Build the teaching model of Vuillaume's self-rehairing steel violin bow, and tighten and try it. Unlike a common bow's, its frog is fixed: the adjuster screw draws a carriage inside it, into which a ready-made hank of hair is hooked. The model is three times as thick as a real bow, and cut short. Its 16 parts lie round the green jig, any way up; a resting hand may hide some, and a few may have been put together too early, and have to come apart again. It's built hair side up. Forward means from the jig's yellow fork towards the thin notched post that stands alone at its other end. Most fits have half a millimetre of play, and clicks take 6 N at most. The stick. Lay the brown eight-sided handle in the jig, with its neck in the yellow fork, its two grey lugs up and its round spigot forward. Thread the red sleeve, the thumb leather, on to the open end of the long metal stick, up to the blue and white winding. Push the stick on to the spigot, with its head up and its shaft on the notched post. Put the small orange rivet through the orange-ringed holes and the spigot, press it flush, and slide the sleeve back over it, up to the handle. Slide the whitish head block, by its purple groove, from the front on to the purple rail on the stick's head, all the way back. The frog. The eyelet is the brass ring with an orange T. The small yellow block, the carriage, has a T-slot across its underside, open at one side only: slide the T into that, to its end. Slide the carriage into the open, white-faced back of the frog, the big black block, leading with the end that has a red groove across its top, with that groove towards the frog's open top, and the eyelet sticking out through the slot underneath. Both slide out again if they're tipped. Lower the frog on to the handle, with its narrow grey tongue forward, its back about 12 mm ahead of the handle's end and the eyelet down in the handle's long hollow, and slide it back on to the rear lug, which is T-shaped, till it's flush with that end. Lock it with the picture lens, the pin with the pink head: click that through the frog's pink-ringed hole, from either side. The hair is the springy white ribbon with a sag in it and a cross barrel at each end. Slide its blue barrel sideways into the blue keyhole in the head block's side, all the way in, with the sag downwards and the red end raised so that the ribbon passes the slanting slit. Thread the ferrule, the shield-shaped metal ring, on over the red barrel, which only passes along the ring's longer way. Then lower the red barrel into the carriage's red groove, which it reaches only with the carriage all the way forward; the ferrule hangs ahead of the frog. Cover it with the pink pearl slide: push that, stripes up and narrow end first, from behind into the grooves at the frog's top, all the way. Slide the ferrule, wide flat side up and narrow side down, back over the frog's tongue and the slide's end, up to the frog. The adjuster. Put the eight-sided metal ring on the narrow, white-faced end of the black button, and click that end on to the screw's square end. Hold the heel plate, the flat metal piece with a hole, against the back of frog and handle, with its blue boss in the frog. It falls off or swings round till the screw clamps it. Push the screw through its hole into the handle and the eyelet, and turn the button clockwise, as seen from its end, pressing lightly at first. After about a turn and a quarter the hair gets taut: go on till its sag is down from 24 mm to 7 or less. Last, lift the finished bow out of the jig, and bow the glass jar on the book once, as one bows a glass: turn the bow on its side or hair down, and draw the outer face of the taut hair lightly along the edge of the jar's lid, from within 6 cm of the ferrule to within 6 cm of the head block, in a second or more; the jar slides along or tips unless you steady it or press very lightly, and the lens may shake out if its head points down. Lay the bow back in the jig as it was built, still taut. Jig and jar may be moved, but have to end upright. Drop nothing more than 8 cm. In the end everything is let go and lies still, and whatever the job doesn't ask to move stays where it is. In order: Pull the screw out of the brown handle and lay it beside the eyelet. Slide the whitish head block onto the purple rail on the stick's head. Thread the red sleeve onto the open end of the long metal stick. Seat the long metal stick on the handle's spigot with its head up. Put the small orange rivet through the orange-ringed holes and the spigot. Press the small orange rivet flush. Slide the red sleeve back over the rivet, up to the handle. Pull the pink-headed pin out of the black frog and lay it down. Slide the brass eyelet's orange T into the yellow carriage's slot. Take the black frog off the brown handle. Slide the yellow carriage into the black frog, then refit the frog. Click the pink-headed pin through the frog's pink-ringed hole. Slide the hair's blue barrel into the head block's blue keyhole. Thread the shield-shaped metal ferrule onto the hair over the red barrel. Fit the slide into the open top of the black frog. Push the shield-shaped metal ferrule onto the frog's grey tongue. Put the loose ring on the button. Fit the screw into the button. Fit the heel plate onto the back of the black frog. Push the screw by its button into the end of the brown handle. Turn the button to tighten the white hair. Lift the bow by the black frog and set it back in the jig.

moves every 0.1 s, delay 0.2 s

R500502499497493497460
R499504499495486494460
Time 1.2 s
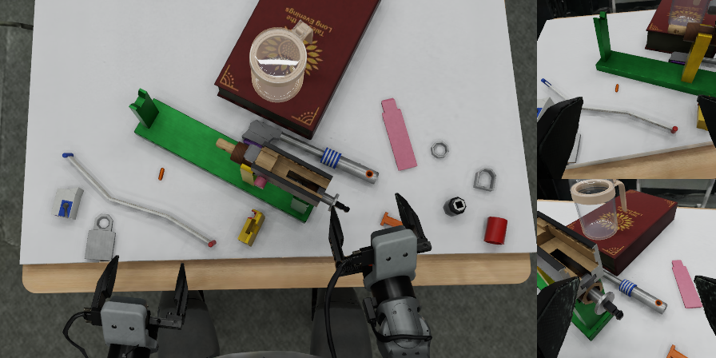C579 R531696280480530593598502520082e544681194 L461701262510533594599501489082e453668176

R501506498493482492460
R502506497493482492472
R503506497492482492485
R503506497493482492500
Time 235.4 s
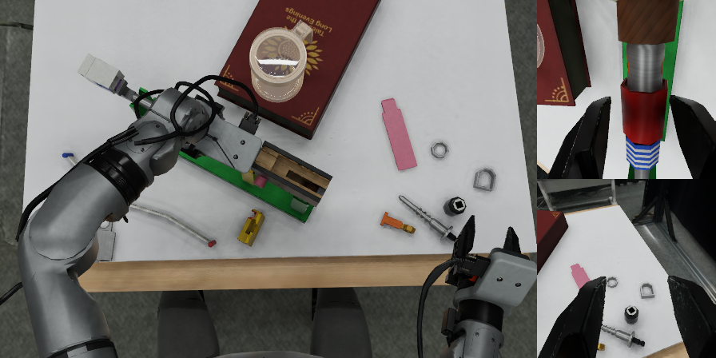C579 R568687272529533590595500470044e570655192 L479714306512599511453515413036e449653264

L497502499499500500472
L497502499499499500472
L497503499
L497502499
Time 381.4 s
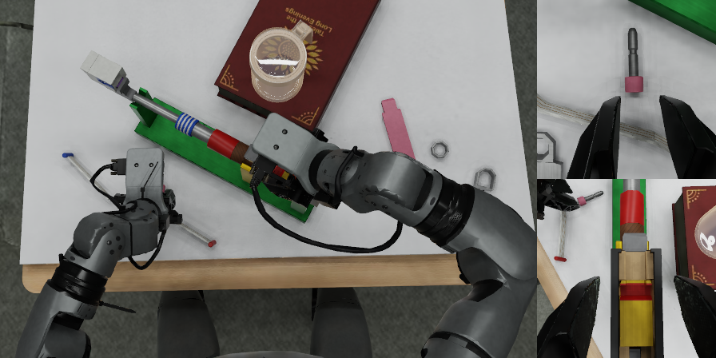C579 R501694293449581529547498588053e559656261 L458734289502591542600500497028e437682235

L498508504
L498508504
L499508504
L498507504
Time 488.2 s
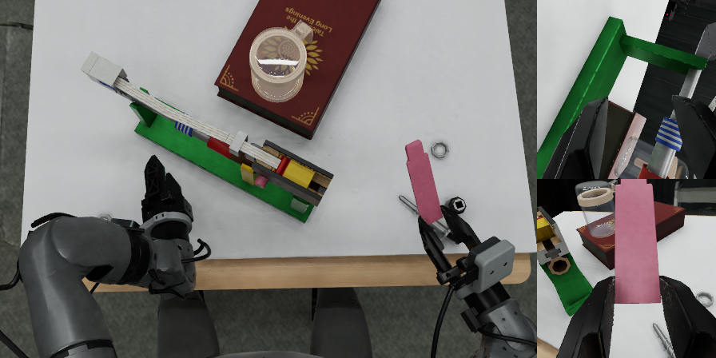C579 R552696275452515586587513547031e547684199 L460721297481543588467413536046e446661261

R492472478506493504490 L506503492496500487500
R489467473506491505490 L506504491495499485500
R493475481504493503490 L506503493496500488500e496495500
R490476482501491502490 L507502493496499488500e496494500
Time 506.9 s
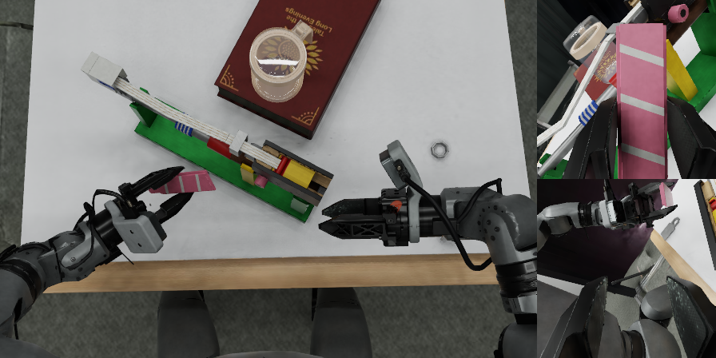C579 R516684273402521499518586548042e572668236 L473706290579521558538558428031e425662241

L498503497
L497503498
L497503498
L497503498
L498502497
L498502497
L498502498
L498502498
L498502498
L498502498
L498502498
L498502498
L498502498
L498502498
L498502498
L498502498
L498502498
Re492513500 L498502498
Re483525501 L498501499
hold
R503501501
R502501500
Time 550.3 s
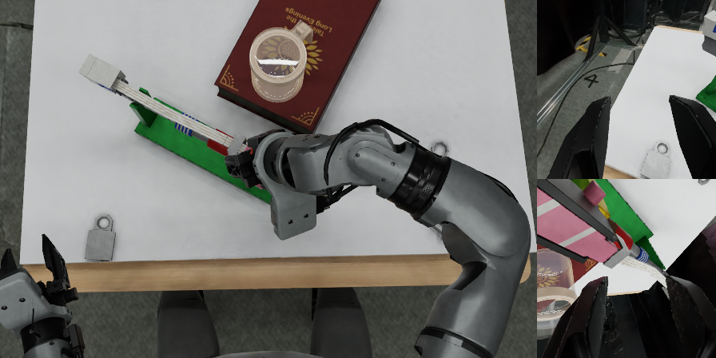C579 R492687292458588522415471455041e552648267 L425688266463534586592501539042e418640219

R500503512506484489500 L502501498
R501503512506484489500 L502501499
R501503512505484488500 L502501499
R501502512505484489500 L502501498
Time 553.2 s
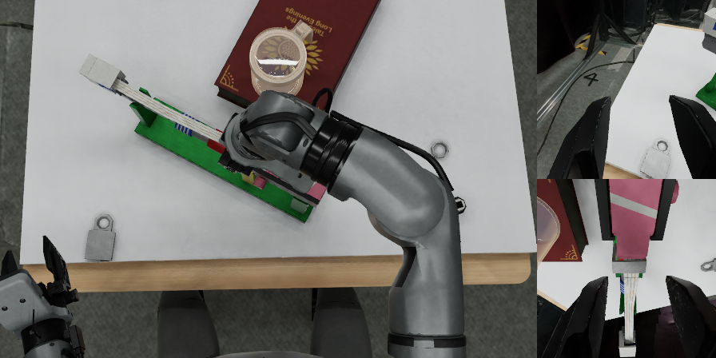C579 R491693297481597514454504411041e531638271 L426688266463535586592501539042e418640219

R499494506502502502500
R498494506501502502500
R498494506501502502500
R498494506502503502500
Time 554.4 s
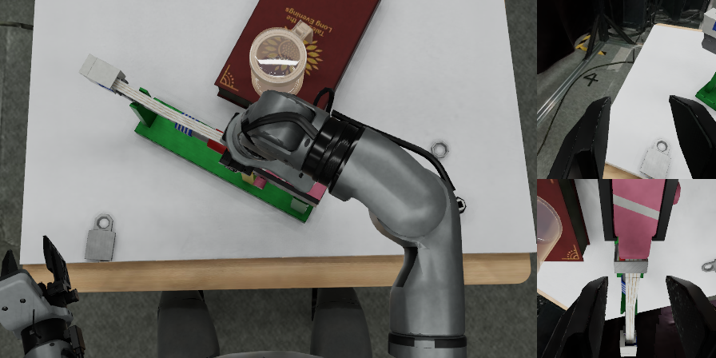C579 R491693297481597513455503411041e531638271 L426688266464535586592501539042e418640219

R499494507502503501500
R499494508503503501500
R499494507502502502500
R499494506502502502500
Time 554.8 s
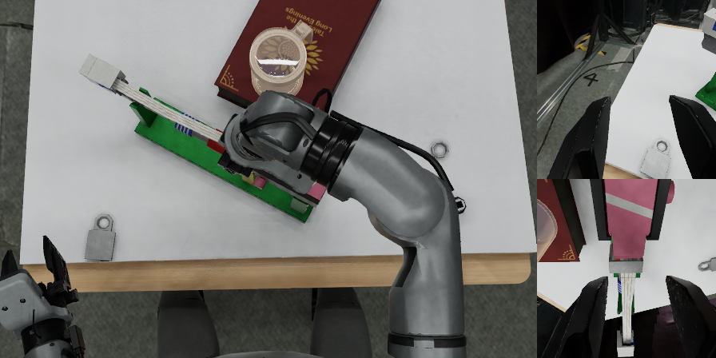C579 R490693297481597513455503411041e531638271 L426688266464535586592501539042e418640219

R498494506502502502500
R498494506502502502500
R498494506501502502500
R498494506501502502500
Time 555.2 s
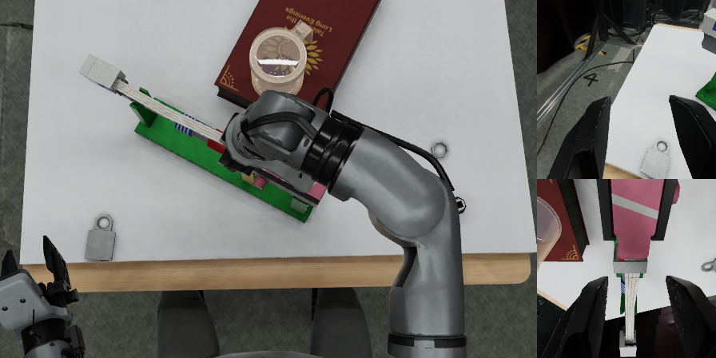C579 R491693297482597514454504411041e531638271 L426688266464535586592501539042e418640219

R498494506502502502500
R499494507502502501500
R498494506502502502500
R498494506502502502500
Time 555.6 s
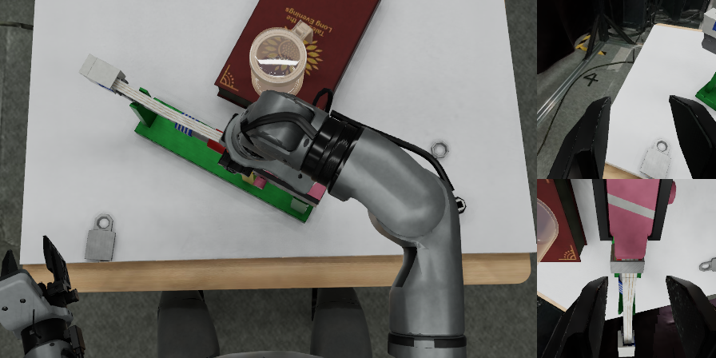C579 R491693297481597513454504411041e531638271 L426688266464535586592501539042e418640219

R499494507502502502500
R499494507502503502500
R498494507502503502500
R498494506502502502500
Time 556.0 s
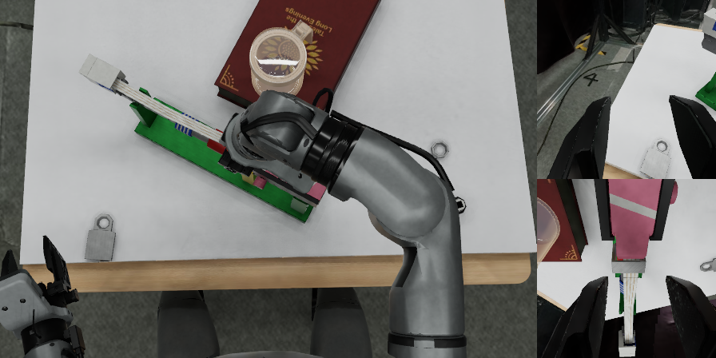C579 R491693297481597514454504411041e531638271 L426688266464535586592501539042e418640219

R498495505
R498495505
R498494506501503502500
R498494506501503502500
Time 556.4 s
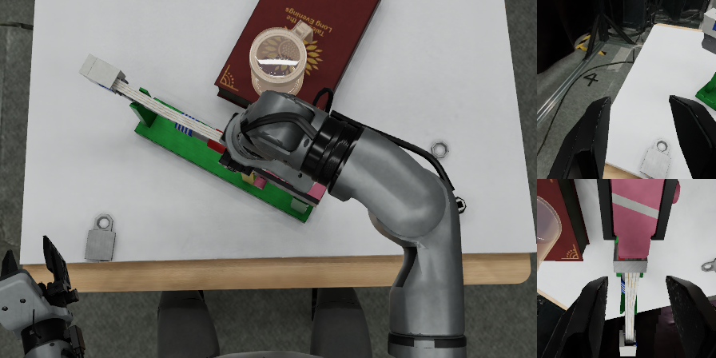C579 R491693297482597514455504411041e531638271 L426688266464535586592501539042e418640219

R498494506501503502500
R498494506501502502500
R498494506501502502500
R498494506502502502500
R499494507502502501500
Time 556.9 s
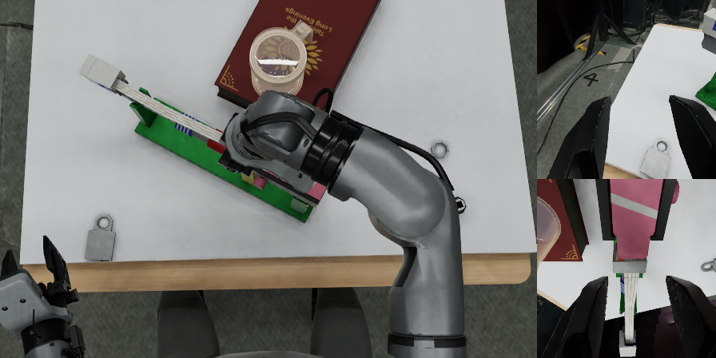C579 R490693297481597513454503411041e531638271 L426688266464535586592501539042e418640219

R498494506502502502500
R498494506502502502500
R499494507502502502500
R499494507502503502500
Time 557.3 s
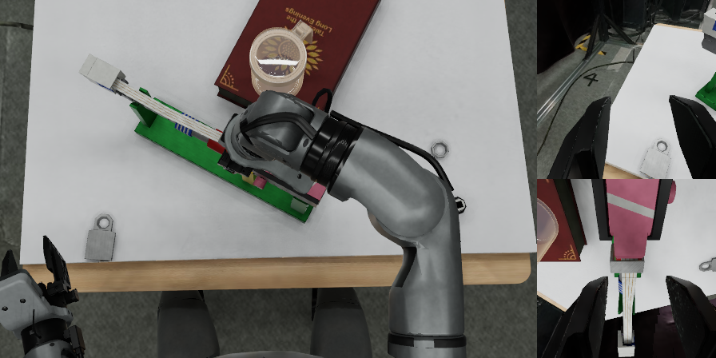C579 R491693297481597514454504411041e531638271 L426688266464535586592501539042e418640219

R499494507502503502500
R497500509502502502500
R496504511502502502500
R497507513502502501500
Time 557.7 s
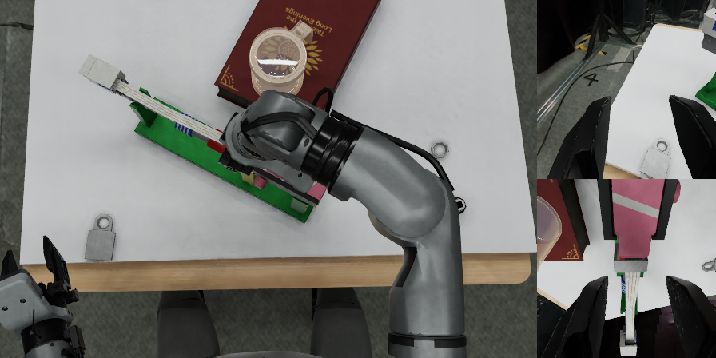C579 R490694297481597514454504411041e531638271 L426688266464535586592501539042e418640219

R500504513502503501500
R500502511502503501500
R500503509502503501500
R499504509502503501500
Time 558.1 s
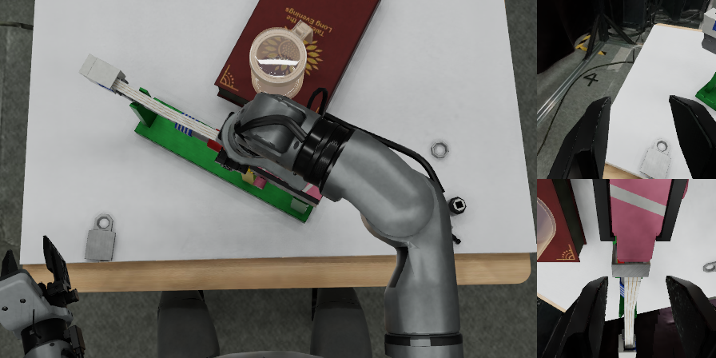C579 R489696299481597514455504411041e529640271 L426688266464535586592501539042e418640219

R499503509502503501500
R499502509502503501500
R499501509502502501500
R500499508502502501500e497495500
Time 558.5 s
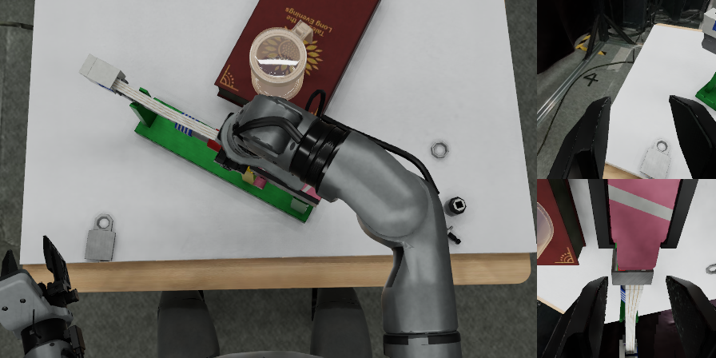C579 R489699299480597514454503411041e528641271 L426688266464535586592501539042e418640219

R501498508502502501500
R500496507502503501460
R500495508502503501460
R500494508502503501473
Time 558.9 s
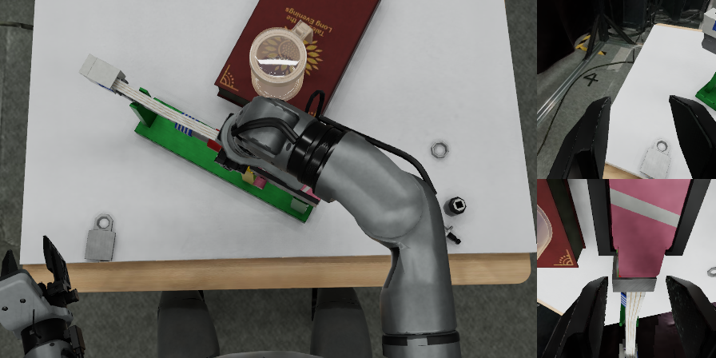C579 R489701299481597514455504411035e528641270 L426688266464535586592501539042e418640219

R499494508502502501472
R499494508502502501472
R499494508502502501490
R499494507503502502490
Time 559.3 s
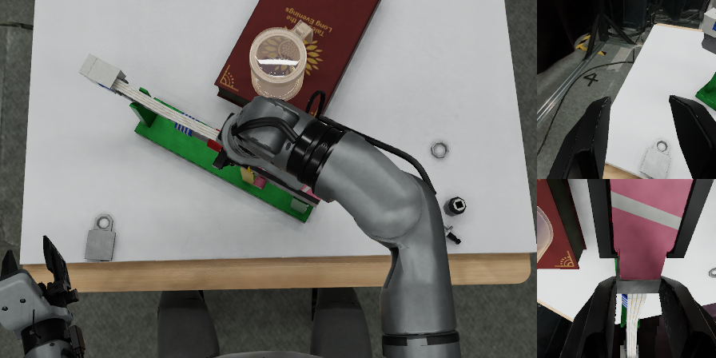C579 R489701299481597513454503411028e527641270 L426688266464535586592501539042e418640219

R499494507503502502490
R499494507502502502490
R498494506501502502490
R498494507502502501490
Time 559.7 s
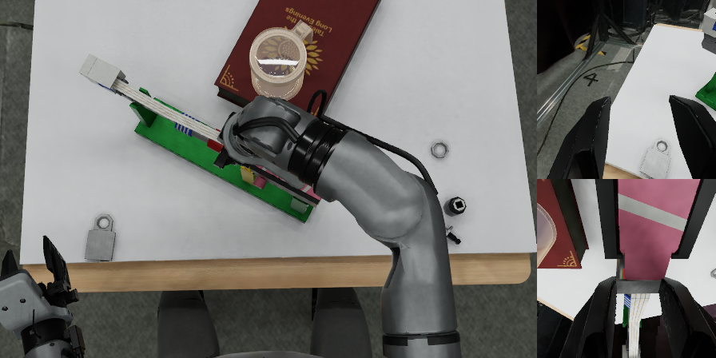C579 R489701300481597515454505411028e528640270 L426688266464535586592501539042e418640219

R498494507502502501490
R499494508502503501490
R500494508502503501490
R500494508502502501490
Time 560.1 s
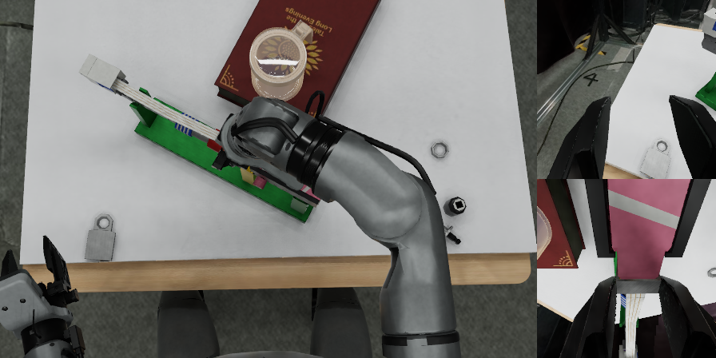C579 R489701299481597514454503411028e527641270 L426688266464535586592501539042e418640219

R500494507503502501490
R500494507502502501490
R499494507502502501490
R499494507502502502490
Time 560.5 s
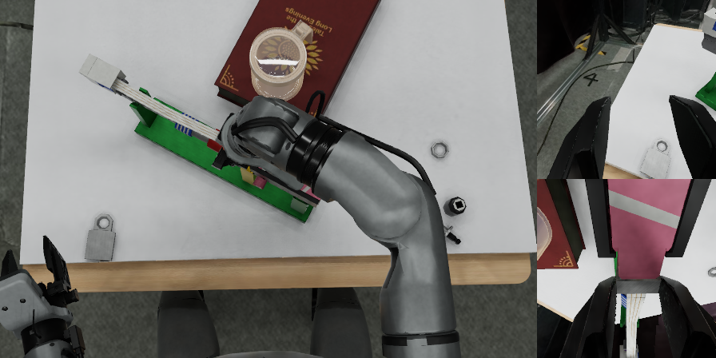C579 R489701299481597514454504411028e527641270 L426688266464535586592501539042e418640219

R499494507502502501490
R499494507502502501490
R499494508502502501490
R500494508502503502490
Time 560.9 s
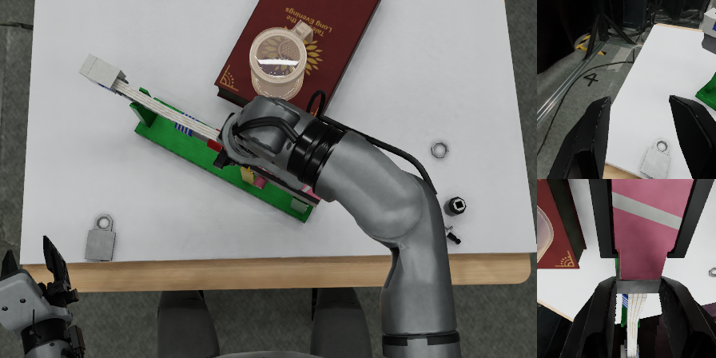C579 R489701299481597514454503411028e528641270 L426688266464535586592501539042e418640219

R500494508503503501490
R500494508503502501490
R499494507502502501490
R498494506502502502490
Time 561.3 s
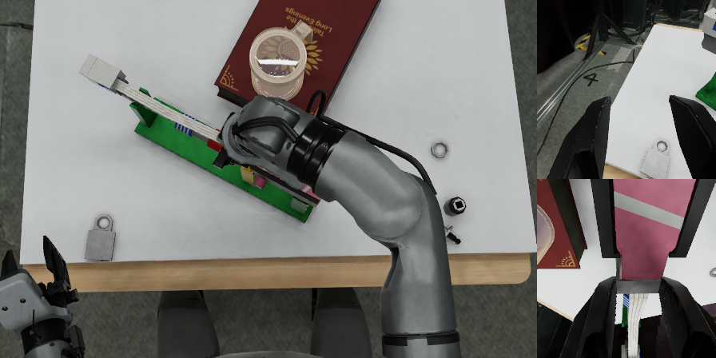C579 R489701300481597515454504411028e527641270 L426688266464535586592501539042e418640219

R499494507502502502490
R499494506502502502490
R498494507502502502490
R498494506501502502490
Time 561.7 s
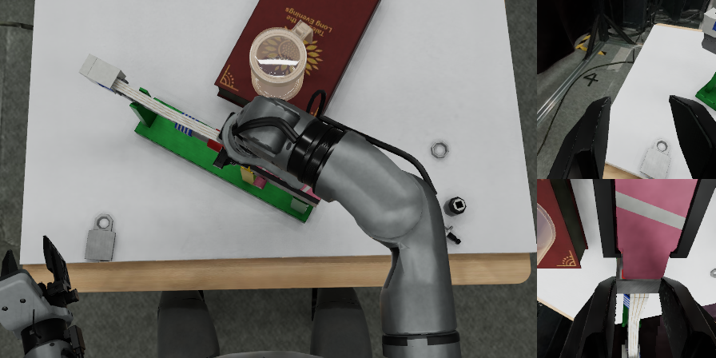C579 R489701300481597515454504411028e528640270 L426688266464535586592501539042e418640219

R498494506501502502490
R498494506502502502490
R500491506503503501490
R500487504504504501490
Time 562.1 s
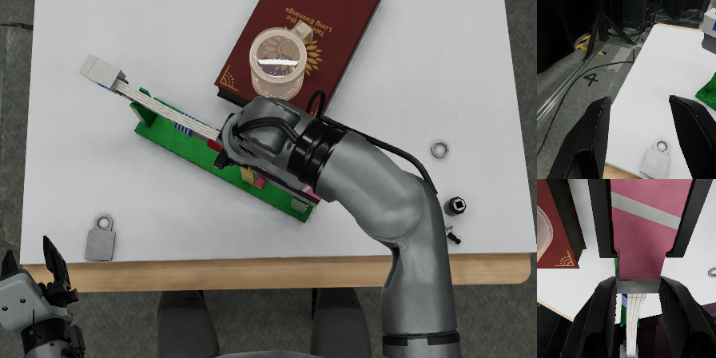C579 R489701299481597514454504411028e528640270 L426688266464535586592501539042e418640219

R500488503503504501490
R498490504502503502490
R498493506501502502490
R498493507502502502490
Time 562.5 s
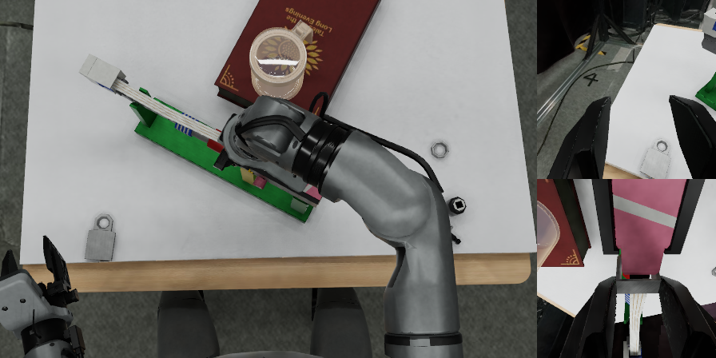C579 R490699299482597516453506412028e529640271 L426688266464535586592501539042e418640219

R499493507502502501490
R499493507502502501490
R499493507502502501490
R499493507502502502490
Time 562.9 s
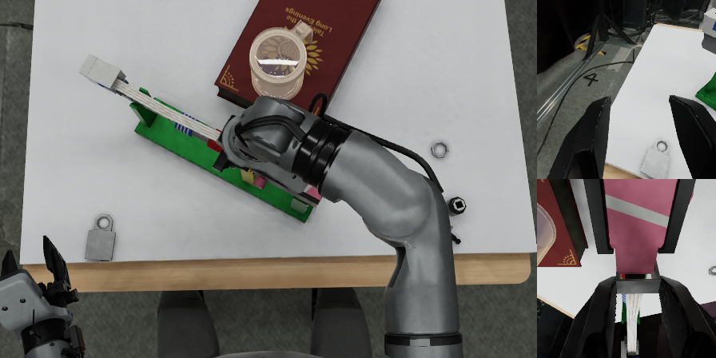C579 R490699299482597515453505412028e529640271 L426688266464535586592501539042e418640219

R499494507502502502490
R498493507502502502490
R498494507502502501490
R498494507502502501490
R498494507502502501490
R500493508503503501490
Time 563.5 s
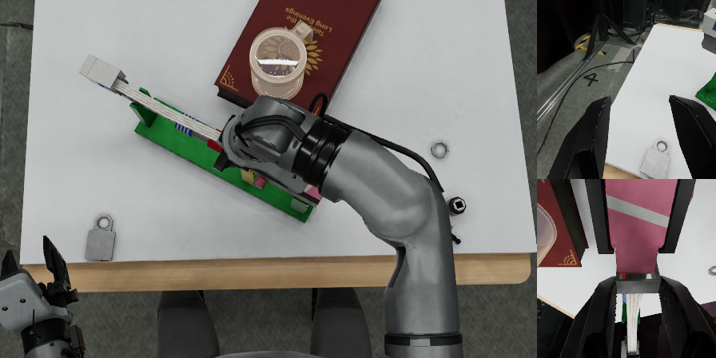C579 R489699298482597515453505412028e529640271 L426688266464535586592501539042e418640219

R500493508503502501490
R499493508502502502490
R498493507502502502490
R499493507502502502490
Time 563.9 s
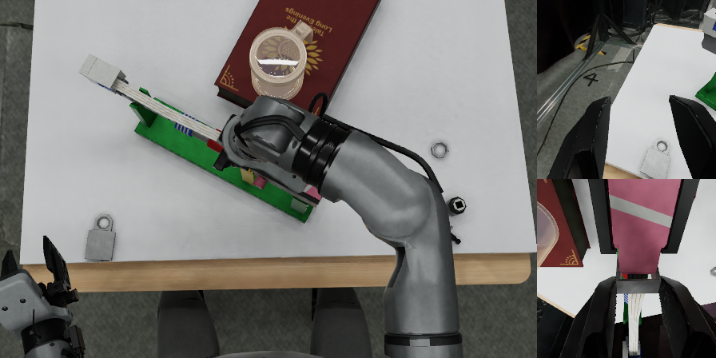C579 R490699299482597515453505412028e529640271 L426688266464535586592501539042e418640219

R499493507503502501490
R499493508503502502490
R498494508502502502490
R498494507502502502490
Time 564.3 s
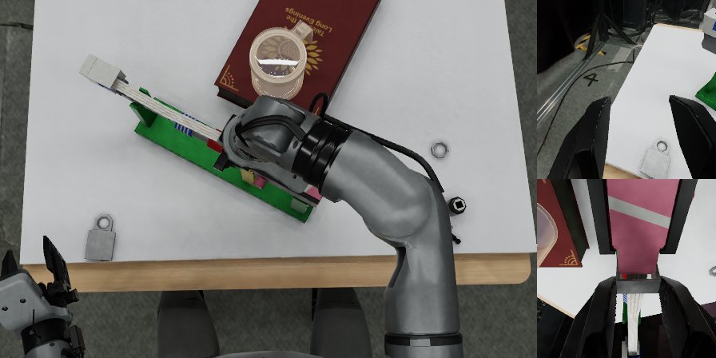C579 R490699299482597516453506412028e529640271 L426688266464535586592501539042e418640219

R498494507502502502490
R499494508502503501490
R499494507502503501490
R500493507502503501490
